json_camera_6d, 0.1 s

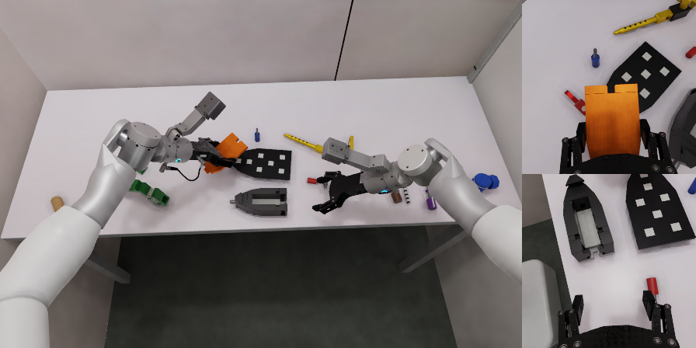R 146 49 885, -67 24 70, 22 -84 49, 72. L -95 -54 909, 55 0 84, 66 62 -43, 64. Camera 867, -1 -47 -88
{"right": {"position": [0.146, 0.049, 0.885], "rotation": [-0.711, -0.485, -0.509, 0.219, -0.841, 0.495], "gripper": 0.072}, "left": {"position": [-0.095, -0.054, 0.909], "rotation": [0.517, -0.786, -0.340, 0.658, 0.619, -0.429], "gripper": 0.064}}

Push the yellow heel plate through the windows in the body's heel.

{"right": {"position": [0.149, 0.049, 0.884], "rotation": [-0.710, -0.489, -0.507, 0.226, -0.840, 0.493], "gripper": 0.072}, "left": {"position": [-0.051, -0.034, 0.881], "rotation": [0.632, -0.652, -0.419, 0.466, 0.752, -0.466], "gripper": 0.023}}
